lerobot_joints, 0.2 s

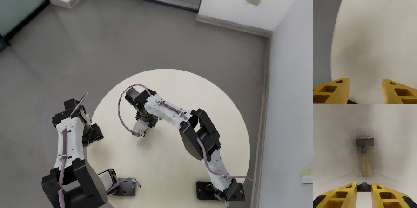R joints 48 129 104 -66 0 -107, 286 95 34, -1 0 -100, 40 91 -1, 14. L joints 27 76 51 -66 0 -3, 178 323 84, -1 -1 -100, 51 -86 0, 34. Camera -22 43 835, 46 2 -89, 4 -100 0
{"right_j1.pos": 48.4, "right_j2.pos": 129.5, "right_j3.pos": 104.5, "right_j4.pos": -66.0, "right_j5.pos": 0.2, "right_j6.pos": -107.4, "right_grip.pos": 15, "left_j1.pos": 27.3, "left_j2.pos": 76.2, "left_j3.pos": 51.0, "left_j4.pos": -65.9, "left_j5.pos": 0.4, "left_j6.pos": -3.5, "left_grip.pos": 36}

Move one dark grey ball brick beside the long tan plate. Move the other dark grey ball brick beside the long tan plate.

{"right_j1.pos": 48.7, "right_j2.pos": 130.0, "right_j3.pos": 104.4, "right_j4.pos": -66.0, "right_j5.pos": 0.6, "right_j6.pos": -108.7, "right_grip.pos": 9, "left_j1.pos": 27.3, "left_j2.pos": 76.2, "left_j3.pos": 51.1, "left_j4.pos": -66.0, "left_j5.pos": 0.4, "left_j6.pos": -3.5, "left_grip.pos": 36}
